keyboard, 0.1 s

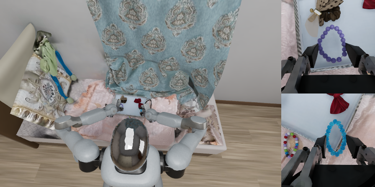R 57 1315 628, -17 86 48, 94 0 33, 41. L -170 1322 679, 14 85 51, 97 -1 -26, 57. Camera 1390, 2 84 54, 100 -3 0

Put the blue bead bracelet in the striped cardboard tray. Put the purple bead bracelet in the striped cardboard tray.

R> a13 r1 w7 x41 L> f14 w1 x40
